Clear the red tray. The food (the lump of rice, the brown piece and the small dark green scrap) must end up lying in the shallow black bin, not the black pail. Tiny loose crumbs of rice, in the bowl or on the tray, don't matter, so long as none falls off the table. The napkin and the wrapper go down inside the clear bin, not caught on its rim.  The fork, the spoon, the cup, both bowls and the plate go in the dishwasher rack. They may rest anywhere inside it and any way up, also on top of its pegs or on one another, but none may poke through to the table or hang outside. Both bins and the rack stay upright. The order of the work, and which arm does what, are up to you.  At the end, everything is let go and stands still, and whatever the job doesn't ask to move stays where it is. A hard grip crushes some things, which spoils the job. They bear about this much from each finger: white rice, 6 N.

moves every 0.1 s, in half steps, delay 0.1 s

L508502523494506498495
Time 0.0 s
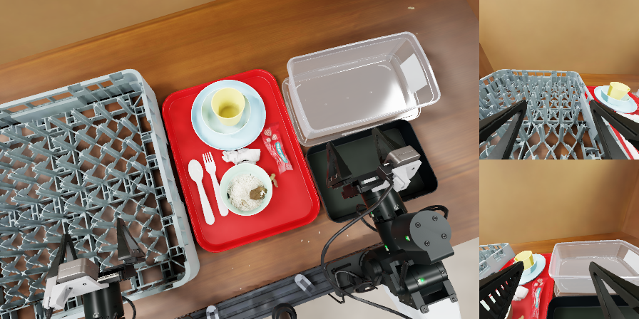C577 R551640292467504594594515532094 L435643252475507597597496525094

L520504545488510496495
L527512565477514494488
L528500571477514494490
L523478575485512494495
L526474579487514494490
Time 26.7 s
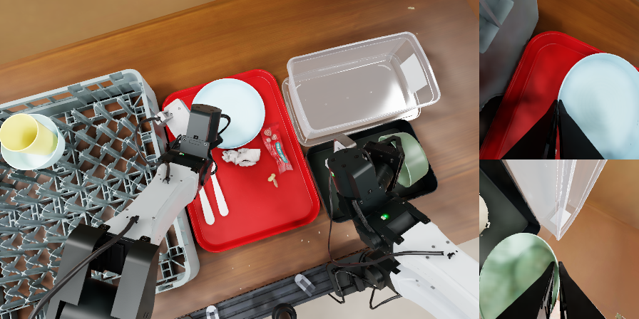C577 R579654296560534572486416552008 L472687311486580558581475553003

R467466519498494548493 L500444503
R456478511501496544493 L497420500508498496498
R451488500496498541493 L496398502513498495498
R442482499496500544493 L494372505516496494498
R445480506501500540493 L497382515518496491498
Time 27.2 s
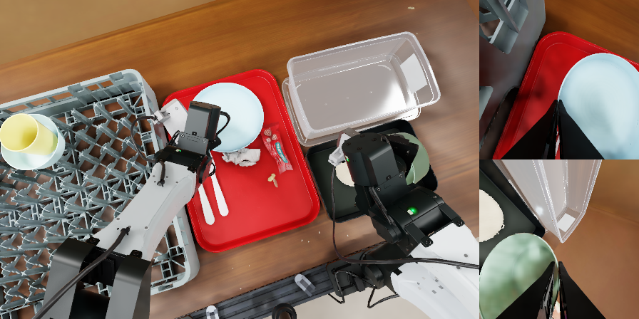C577 R577649295551553568503420560008 L471681307485584553581480555003

R443484502500500539493 L488388506518496491498
R440488495496502537493 L478396487516496491498
R431488491495502538493 L467394474513494492498
R442488496499502536493 L469410481513496492498
R442486496499504536493 L465424470511496491498
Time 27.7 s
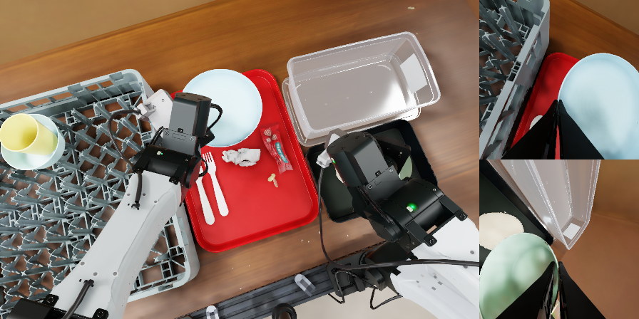C577 R568648293542563565516424563008 L468664306485581557580476555003

R440488492495504535493 L459436457509498491498
R429488490493502539493 L451436444506498492498
R441490493496504534493 L462444456507500493498
R440490492494504533493 L465448456507502493498
R435490491492504533493 L462454447505502493498
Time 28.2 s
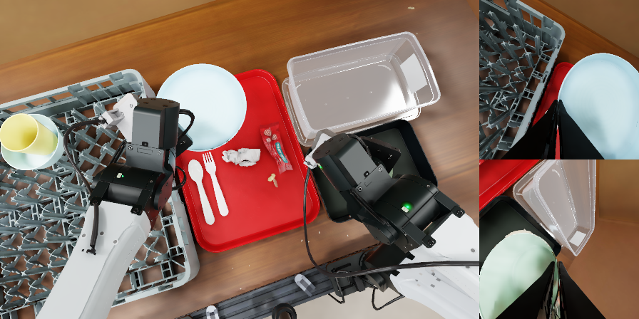C577 R560648290532571563527430566008 L460652299485578560577471557003

R426488490490504535493 L453450438503502492498
R441488493494504530493 L466456457506502495498
R430488492492504533493 L468458456506504495498
R415486492488504535493 L464468446505504493498
R396486491486502541493 L454466434505502493498
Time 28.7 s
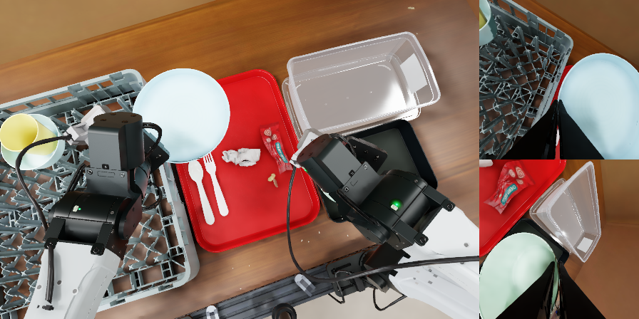C577 R550647289522577559537437568008 L452643290485578561575469558003

R393488493485504543493 L449462433507502493498
R393488493483504542493 L450470431507504493498
R390486497484504540493 L453480431505504493498
R390484501485504539493 L457490429505506493498
R387484504485506539493 L458496431506506492498
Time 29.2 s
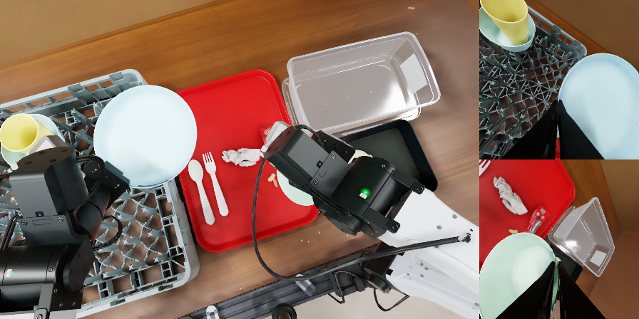C577 R533646289507584553549451572008 L439637277484577562572466561003

R389484505485504536493 L459500430506508492498
R389484505485504536493 L460506431506508492498
R391484507486504534493 L464510433506510492498
R391482507486504534493 L465512434507512493498
R391484507485502531493 L467512436507514493498
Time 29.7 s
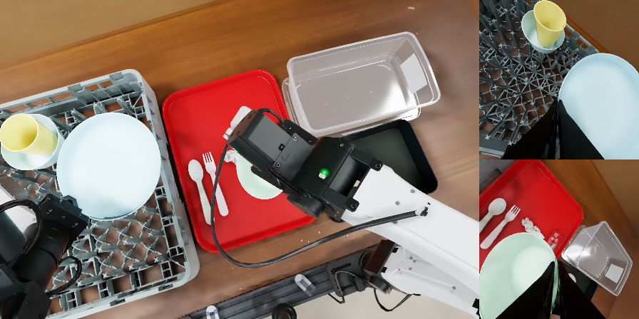C577 R514644292493587549558464573008 L425637262483577562567463564003

R389484508485502531493 L470512438507514493498
R389484508485502531493 L472510442509516494498
R389484505484502530493 L471510443511516495498
R389482505483502532493 L470508445513516495498
R387482504484500533493 L472506449515518496498
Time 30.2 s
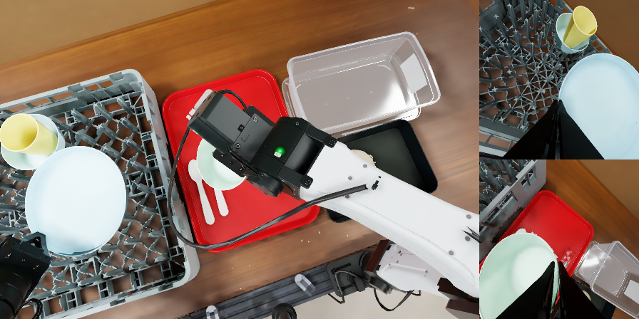C577 R497643296482588544564476573008 L413640247483578561562460567003

R387484504484500533493 L474516453515518496498
R388484503484500530493 L474524457515518496498
R390486504482500529493 L474528460516516499498
R388484503484500530493 L489542478516516499498
R388484503484500530493 L502552494516516499498
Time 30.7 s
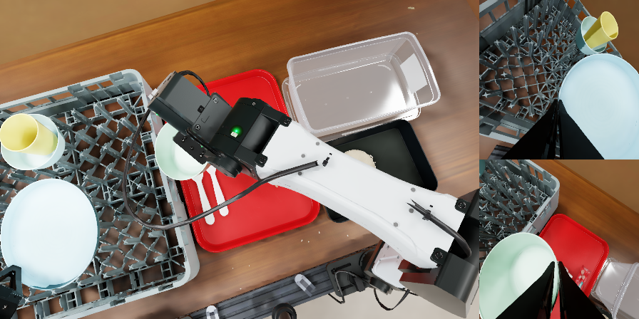C577 R479641301469586541568490573008 L403644234486577562560457567003

R388484500484500530493 L508556503516514499498
R388484500484500530493 L511546505514510498498
R390486501484498530493 L513536506514508498498
R391486499482498529493 L513528509514506498498
R391494499482498529493 L513520509514504498498
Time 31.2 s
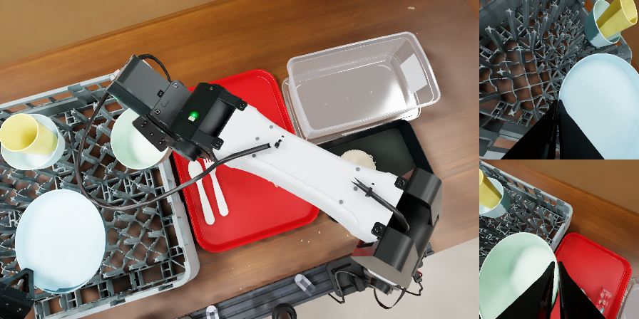C577 R460639305457582538570503571008 L402655232488576564563456564003

R392502498482498529493 L513510509512504496498
R400510493482498526493 L511504508512504496498
R425510489483496520493 L510500510511504498498
R449518486486496517493 L510500510513504499498
R463524484490496515493 L511500508513504499498
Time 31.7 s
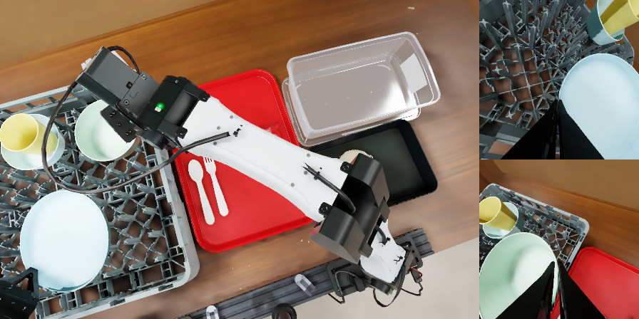C577 R445641308448578535570516570008 L402657232489576564563455564003

R471534482489496512493 L511500508511504498498
R484550477486496502493 L511498508511504498498
R484540477488494504493 L511498508511504498498
R483530479489494505493 L511498508511504498498
R485532480489494505493 L511498508511504498498
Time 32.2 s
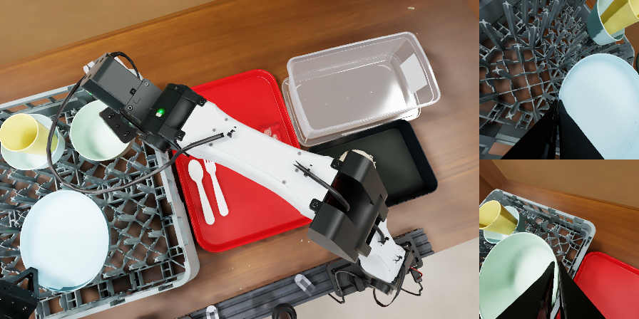C577 R442645309444575535569520570008 L402657232489576564563455564003

R485530480489496505493 L511498508511504498498
R485528480489496505493 L510498507511504498498
R485526480488496504493 L505496506509502501498
R488520479488494504493 L504494505506502502498
R487518481491494503493 L502496504
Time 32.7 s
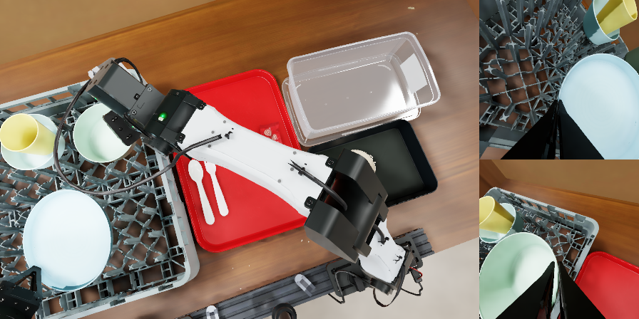C577 R442649309443575534569521569008 L403658233490573567563452561003

R487518481491494503493 L502496501
R488514482491496503493 L502496501
R488514482491496503493 L502496501
R489514480491496503493 L502496501
R488512482491494503493 L502496501
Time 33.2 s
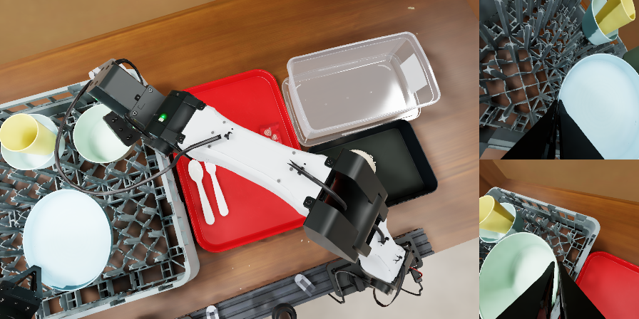C577 R442649309443575534569521569008 L403657233491573568563452561003

R488510482492494501493 L502496501
R488508482491494503493
R488508482491494503493
R488508482492494501493
R488508482492496501493
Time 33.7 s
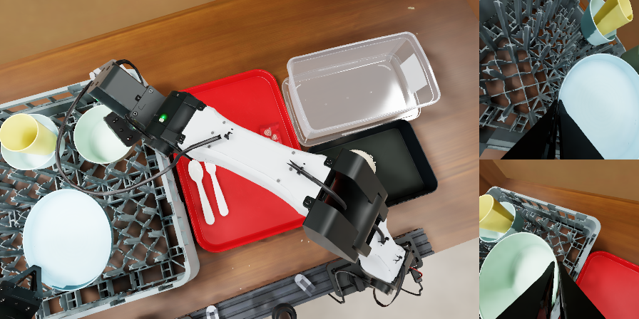C577 R442650308443575534569522569008 L403657233490572568564452560003

R488508482492496501493
R487508484492496501493
R487508484492496501493
R487508484492496504493
R487506484492496504493
R487508484492496501493
R488508482492494501493
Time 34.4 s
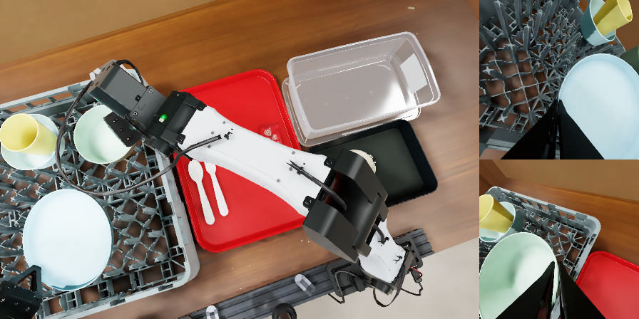C577 R442650308443575534569522569008 L403657233490572568564452560003

R487508484492496501493
R487506484492496504493
R487506484492496504493
R479524464493496503493 L500514500
R471542443492494501493 L500528500
R473550437490494500493 L503532500
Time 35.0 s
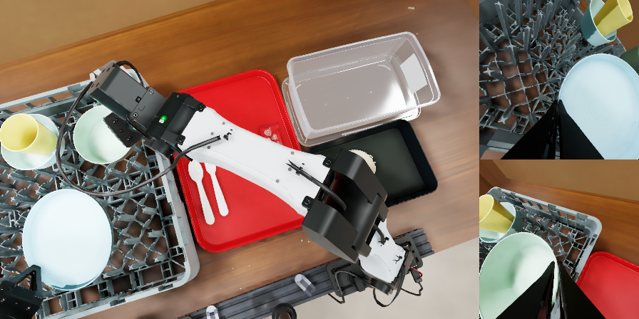C577 R441651307442574533568522569008 L403658233489572569564452560003

R476546444492496501493 L503532500
R487534466493500503493 L501526498
R494528481493500500493 L503522500499500494498
R495516487493500500514 L503516500499500494514
R492508487494500501507 L502510501499500494512
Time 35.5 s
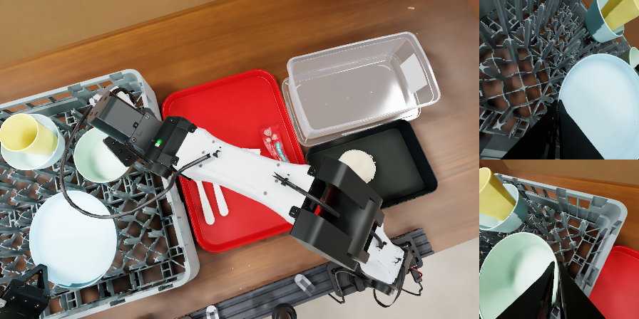C577 R439658300442575531567523570009 L403662233489572569565453560005

R492510487494500501521 L503510500499500494520
R492510487494498501515 L501510498498500496512
R490510486494498501509 L501512498496498495506
R490510486494498501500 L500512497496498495500
R495482487494494498500 L500510497496498495500
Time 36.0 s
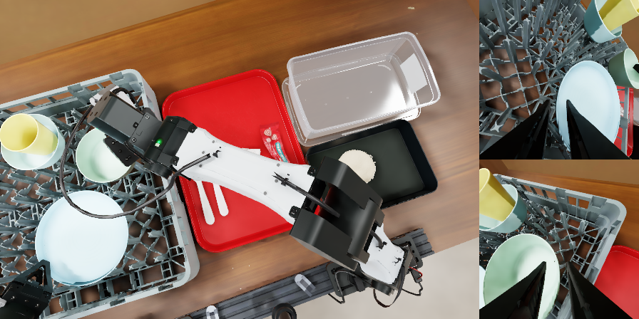C577 R439658301442575531568523570031 L403662234489571570565452559026

R499454484495490497500 L502508497496498495500
R514428488497480493500 L502504497496498495500
R522408493501472496500 L501502496496498495500
R526412491502470497500 L500500497496498495500
R540420499504470501506 L500494497
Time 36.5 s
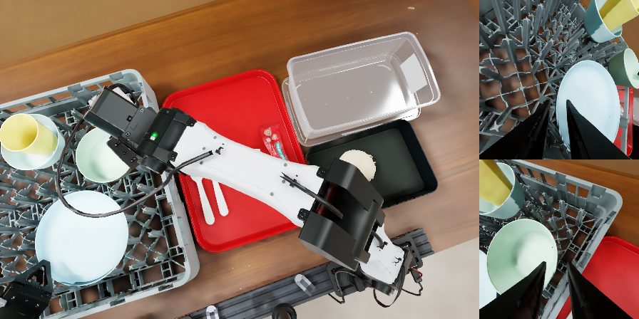C577 R445655298451583525566517574032 L403662234490571570564452559026

R554432499504468501506 L497488498
R568452494502466497500 L494482498
R578482489500464490506 L490472500
R581502486498464486506 L487466501
R577510483496464488500 L486464500
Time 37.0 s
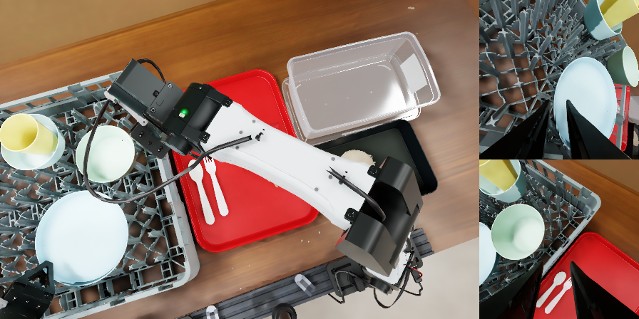C577 R458648300454586520554510583041 L405661233492572569563450559026

R576508485498464489505 L488464499
R577506483497464491505 L488462499
R575504484499466492500 L488462499
R575506484499466492506 L488460499499498504507
R575508484499466492506 L491462496499498504507
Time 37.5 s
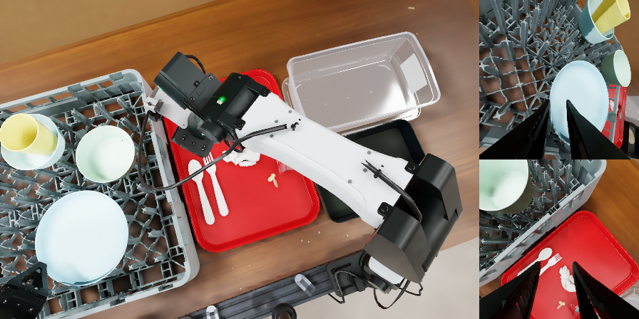C577 R476653299463592513540504591048 L405656233492572569563450560027

R575510484497466491500 L491460496
R576510485497466491505 L492460497498500506507
R575512487497466491505 L492460497498500506507
R574512485497468493500 L493462495
R566524485497468493505 L493464495498500506506
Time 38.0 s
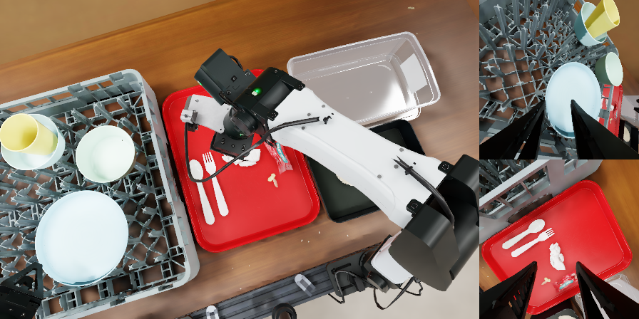C577 R494658299473596507525500597057 L406651232492572569562450560039

R560534483497468491505 L493464495498500506506
R550540484497468491500 L493466495
R532526488498476496500 L492472497
R510524492500482500500 L492476497499500504506
R495524494499488502500 L493478495498500503506
